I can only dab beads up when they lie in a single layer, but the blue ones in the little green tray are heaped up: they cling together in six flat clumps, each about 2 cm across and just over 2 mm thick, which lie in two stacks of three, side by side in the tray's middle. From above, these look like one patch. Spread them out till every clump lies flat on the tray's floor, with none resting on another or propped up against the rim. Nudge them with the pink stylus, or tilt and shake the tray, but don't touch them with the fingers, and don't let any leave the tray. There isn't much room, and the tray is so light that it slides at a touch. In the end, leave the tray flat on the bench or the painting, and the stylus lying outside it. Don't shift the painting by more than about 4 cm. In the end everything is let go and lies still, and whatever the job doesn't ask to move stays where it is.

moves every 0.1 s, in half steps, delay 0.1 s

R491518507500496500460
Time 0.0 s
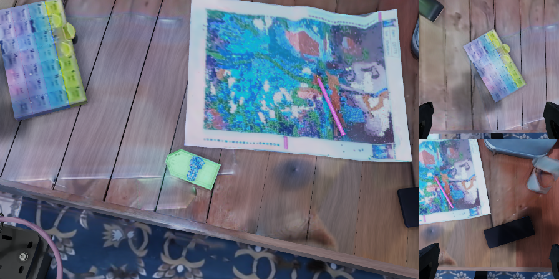C570 R603604302512589544597498478090 L430603338512588545598497481090

R482536515502490502460
R469564525504484501465
R455576537508476499486
R442586550514470498492
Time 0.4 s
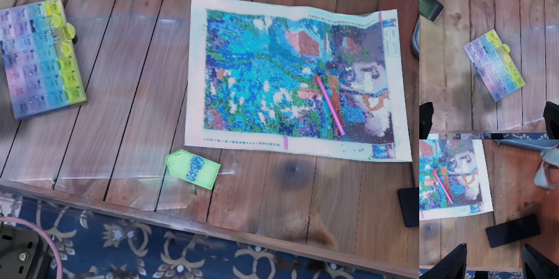C570 R600615303508591541598499483037 L430603338512588545598497481090

R440590563518466498500
R439596571522464499500
R438596577524464499500
R436596580524462501500
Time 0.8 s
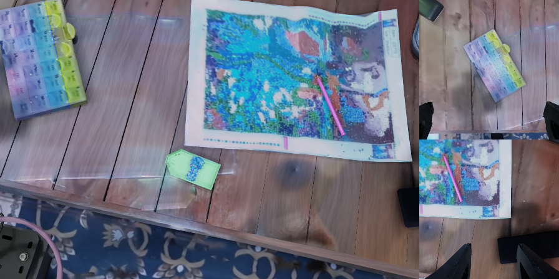C570 R591632308502591542600499497037 L430603338512588545598497481090

R435598584524462501500
R437596582522462501500
R438590577523464503500
R447568570523468503500
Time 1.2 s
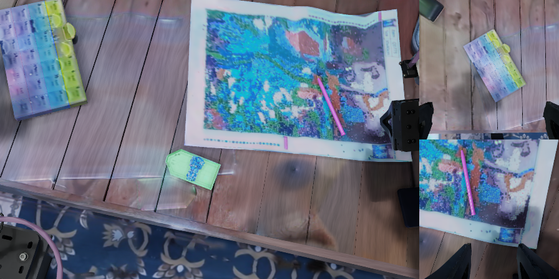C570 R580654316493589544599500516037 L430603338512588545598497481090

R454550561523474503500
R466524549521480503500
R473510536516484502500
R481500525512488502500
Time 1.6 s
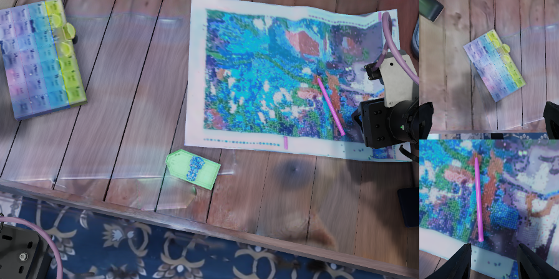C570 R576662323488586549597499524037 L430603338512588545598497481090

R484500514508490503500
R485504506505492503500
R486506502503492504500
R486506500500494502500
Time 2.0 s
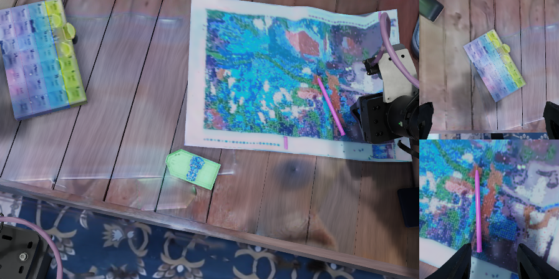C570 R576661324488585552597498526037 L430603338512588545598497481090

R486506500500494502500
R488504500
R492504499
hold
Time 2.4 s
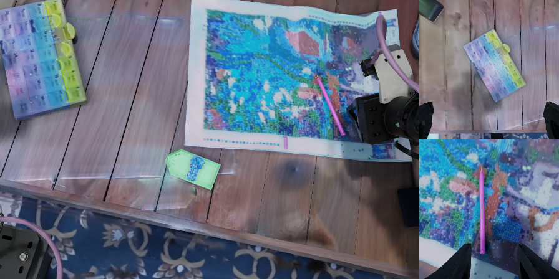C570 R574661324486585552596499528037 L430603338512588545598497481090

hold
hold
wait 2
R493516511511500505500
R487534524523500507500
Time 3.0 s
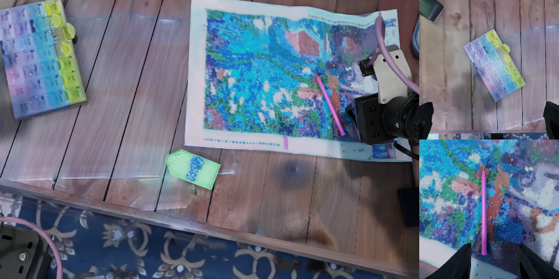C570 R574662324485584552596499528037 L430603338512589545598497481090

R482548533532500512500
R480540545538500513500
R487508554538502511500
R488490560540502511500
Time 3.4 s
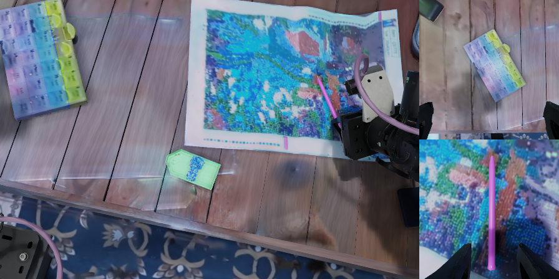C570 R571674324481580557595501530037 L430603338512589545598497481090

R488484560540504511500
R489494548534504509500
R489500538527504508500
R495490533523504507500
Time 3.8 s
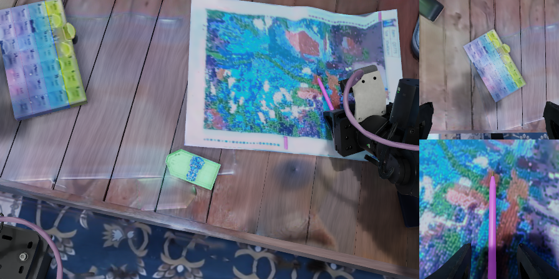C570 R569676329479571567595500530037 L430603338512589545598497481090

R497486533519504505500
R498490527513504504500
R497498523509504505500
R501502518506504503500
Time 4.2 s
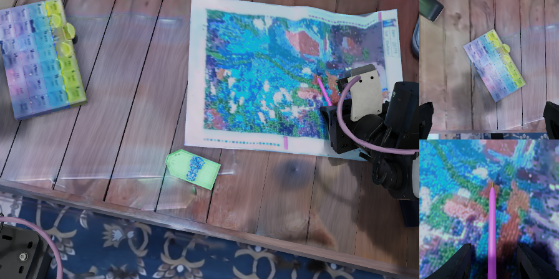C570 R569677332478566572595499530037 L430603338512589545598497481090

R502504514505504503500
R501504510502504502464
R503504506500504502464
R507504505498504502485
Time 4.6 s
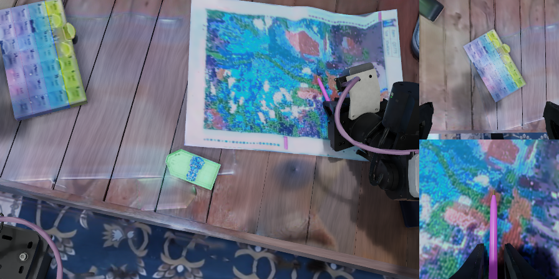C570 R568677333476563574595499531011 L430603338512589545598497481090

R506504503
R506504503
R508504503
R506504503
R506504503
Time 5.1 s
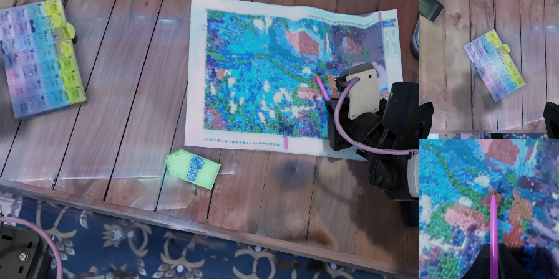C570 R568677333476563574595499531006 L430603338512589545598497481090

R504504501
R504504499
R504504497
R504504497
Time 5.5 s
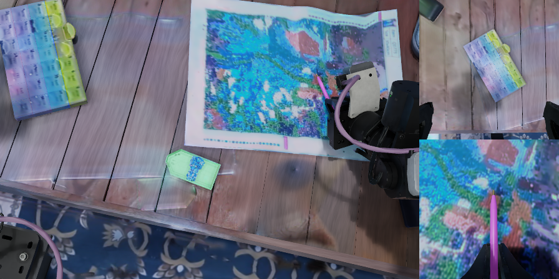C570 R568677334476563574595500530006 L430603338512589545598497481090

R502504498
R502504498
R502504498
R504504497
R504504497
R502504498
R502504498
R502504498
R502504498
R502504498
R502504498
R502504498
R497484496
R495466495498500498496
R484438486494502497496
R471412480491502495496
R444392476487504494496
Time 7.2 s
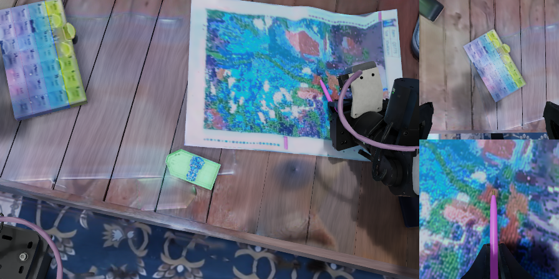C570 R568675331479568570596501528006 L430603338512589545598497481090

R421388471483504492496
R407408453470508490496
R404432435462512489496
R402454421454516486496
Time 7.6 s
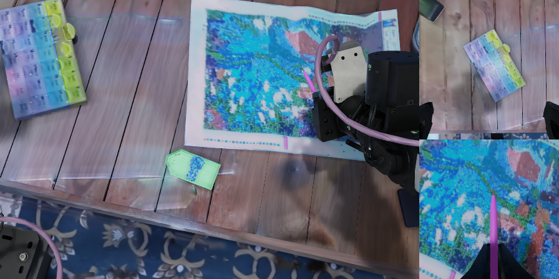C570 R554659327481575563595499530006 L430603338512589545598497481090

R403464415451518485496
R401470413453522484496
R401480413451522485496
R403490411449524485496
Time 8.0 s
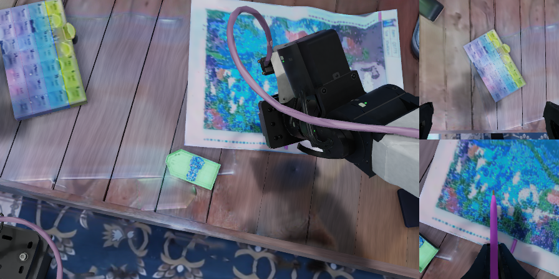C570 R534654316488590542596499528006 L430603338512589545598497481090

R403492411452524487496
R405496416456522488496
R406502418458520492496
R422504430463518495496
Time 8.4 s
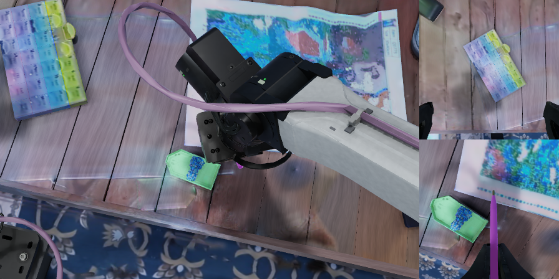C570 R517656304500598519597496522006 L430603338512589545598497481090

R435504440469514498496
R455496456480510501496
R467490468486508504496
R477486479493504507496
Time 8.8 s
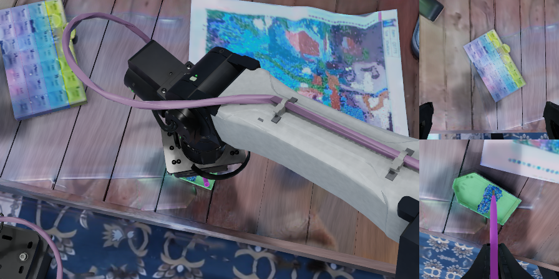C570 R509659297505600503599495516006 L430603338512589545598497481090

R478484489497502508496
R479486493501500508496
R479486495501498508496
R479486497503498508496
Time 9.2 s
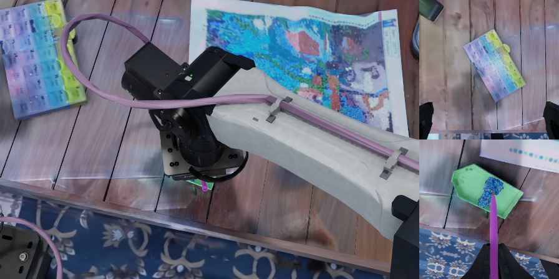C570 R509659296506600501599494514006 L430603338512589545598497481090

R479486497503498508496
R479486497503498508496
R484488500503498506496
R490490501
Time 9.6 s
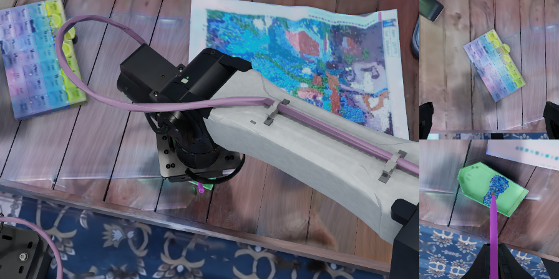C570 R507658295504600501599496515006 L430603338512589545598497481090

R494492503
R498494502
R498496502
R498494502
R500496502
R500496500
R500496500
R500496500
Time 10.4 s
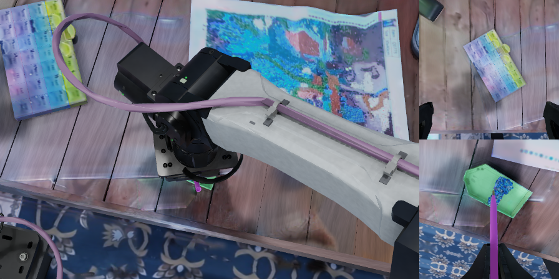C570 R506658295503600502599497515006 L430603338512589545598497481090

R500496500
hold
hold
hold
hold
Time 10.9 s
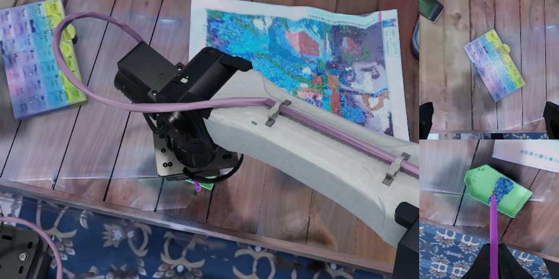C570 R506657296503600502599497515006 L430603338512589545598497481090

hold
R498514502498492500496
R497526505498484498496
R497536505498480498496
R497542505497478496496
R500546502495482495496
R506552497493486493496
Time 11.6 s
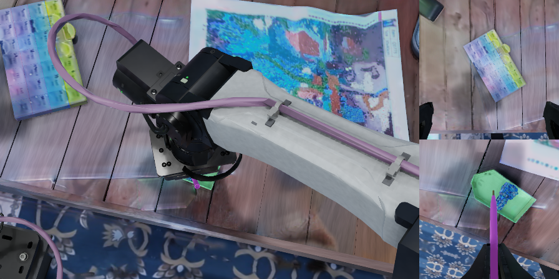C570 R504658297500600504597499523006 L430603338512589545598497481090

R507556495493490491496
R509554495493494491496
R509552495493496491496
R511552492493496493496
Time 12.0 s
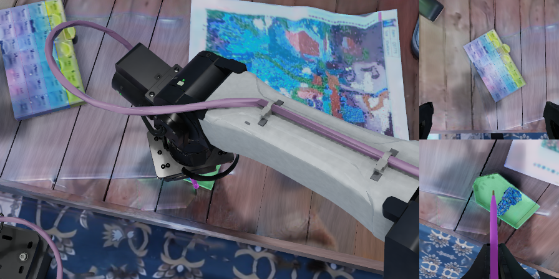C570 R504660297500600504597499526006 L430603338512589545598497481090

R511548492493496493496
R511544492493496491496
R509538495493498493496
R509536495493498493496
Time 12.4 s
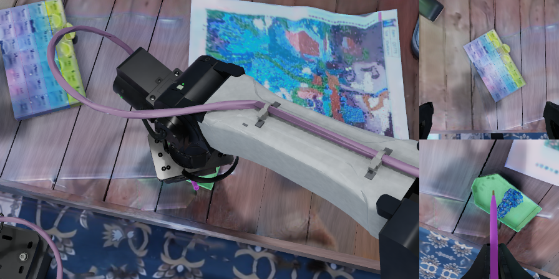C570 R504662297500600504597499526006 L430603338512589545598497481090

R509536495493498493496
R511536492493498491496
R511530492493498493496
R509520495495498495496
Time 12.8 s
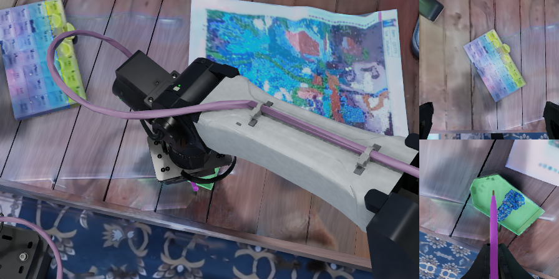C570 R504665297502600502596498527006 L430603338512589545598497481090

R506506499
hold
hold
R500502502
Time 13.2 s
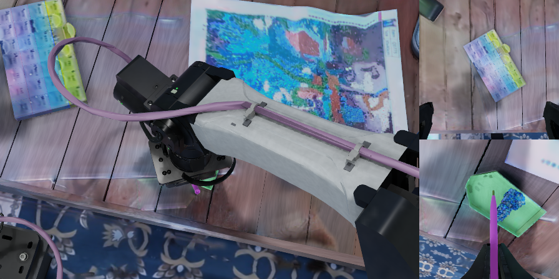C570 R505667296503600501596497528006 L430603338512589545598497481090

hold
R500504500
hold
R500504500
R500506500
R500506500
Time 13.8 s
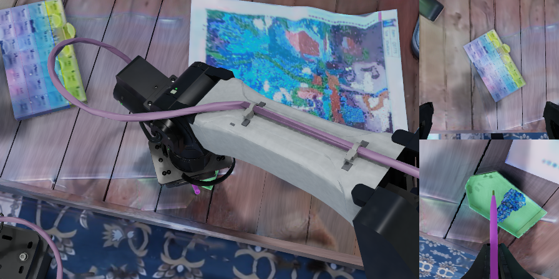C570 R505667296503600501596497528006 L430603338512589545598497481090

R502508500
R502508500
R502508500
R500506500
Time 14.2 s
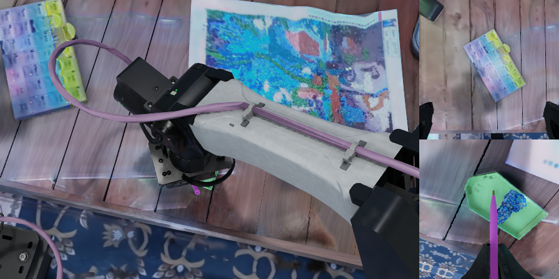C570 R505668296503600501596497528006 L430603338512589545598497481090

R500508500
R500510500
R502510500
R502512498
R500500500
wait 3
R496494503502500502496
R497488505503500504496
R497488505
R497490505
R494490503
R494490503
R494490503
R494488503
R496490503
R496490503
R496490503
R496490503
R496490503
R496490503
R496490503
R498492502
R500496502
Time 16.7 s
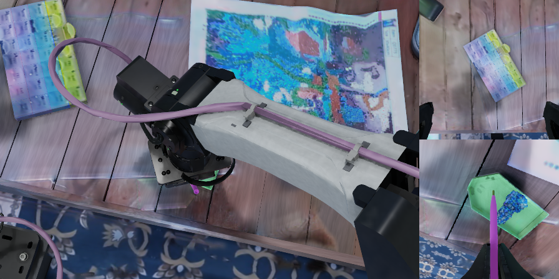C570 R504667296502600502596498528006 L430603338512589545598497481090

hold
hold
hold
hold
hold
hold
R500498500
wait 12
R500500500500504500496
R500500500500508500496
R500500500500554500496
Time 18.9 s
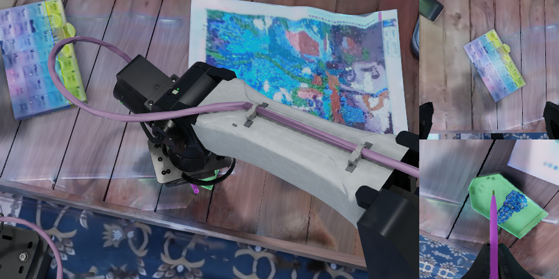C570 R504666296502600502596498528006 L430603338512589545598497481090

R500500500500600500496
R500500500500636500496
R500500500500654500496
R500502500500662500496
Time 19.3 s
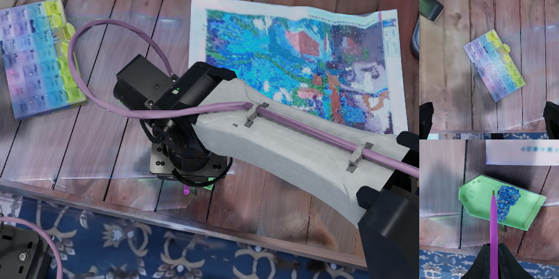C570 R505666296503600501597498477006 L430603338512589545598497481090

R500502500500666500496
R500502500500624500496
R500502500500578500496
R500502500500542500496
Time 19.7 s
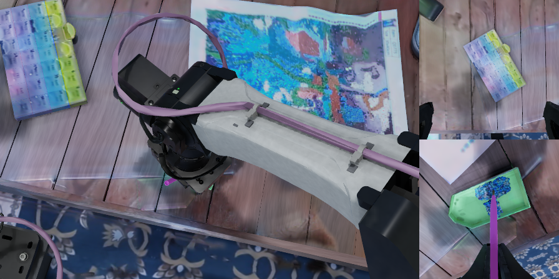C570 R505666296503600499568497427006 L430603338512589545598497481090

R500502500500522500496
R502502502500514500496
R500502502500508500496
hold
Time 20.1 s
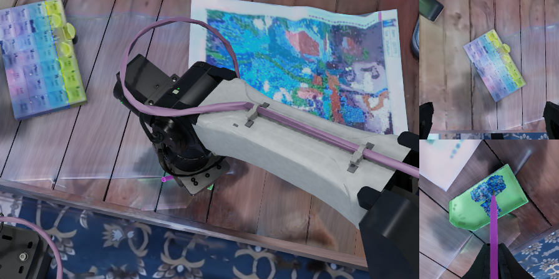C570 R505666295503600499558497419006 L430603338512589545598497481090

hold
hold
R500500500
R500496500502498502496
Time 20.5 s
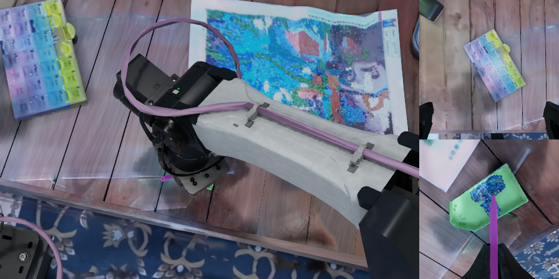C570 R505666295502600499557498418006 L430603338512589545598497481090

R504496499500490502496
R510496499500482500496
R514500498500474498496
R518504496497468496496
R519506493497464496496
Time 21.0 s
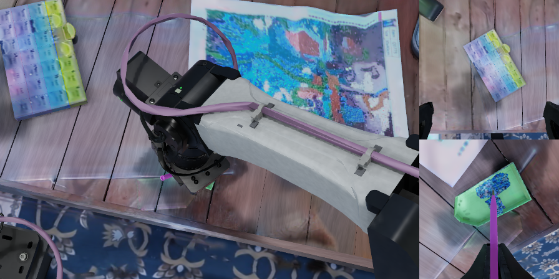C570 R505665296501600500562500422006 L430603338512589545598497481090

R519508493497462494496
R517508492497472494496
R515510492497480496496
R515510492497488496496
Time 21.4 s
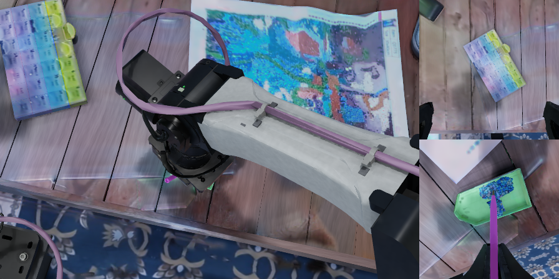C570 R505664296501600501572500431006 L430603338512589545598497481090

R515510492497492496496
R513508494497494496496
R511508494497494496496
R509506495
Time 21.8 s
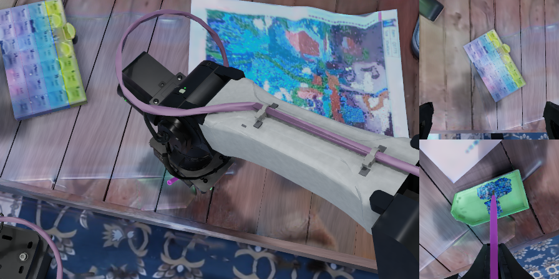C570 R506665296502600500574499433006 L430603338512589545598497481090

R508504497
R506502497
hold
hold
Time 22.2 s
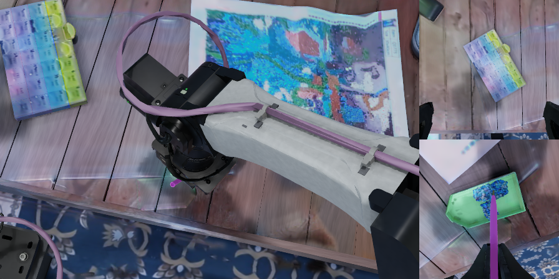C570 R507665296502600500575498434006 L430603338512589545598497481089

hold
R504502499
R504502499
R506504499
R506504501500502498496
R506504501
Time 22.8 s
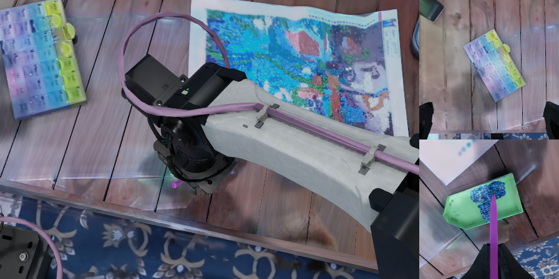C570 R508666295503600499575497434006 L430603338512589545598497481090

R504504501
R504506501
R505506503500502500496
R501504504
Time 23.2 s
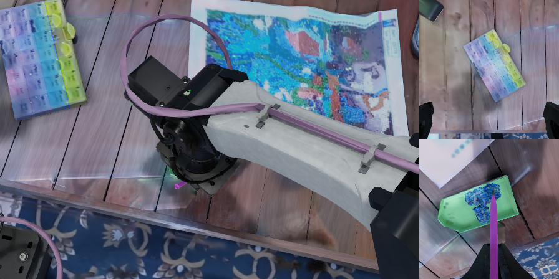C570 R509667295504600498575496434006 L430603338512589545598497481090

R499502506
R497500505
R497502505
R497500505
R496500503
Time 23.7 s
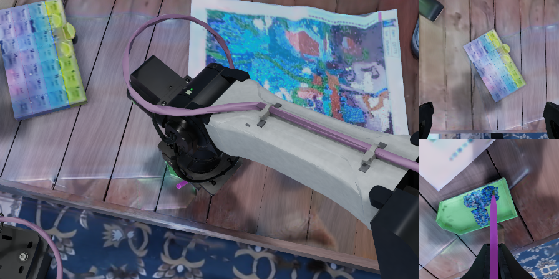C570 R509667295504600498574496433006 L430603338512589545598497481090

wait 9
R496498501
R494496503
R490494503
R489492506502500502496
R489492506
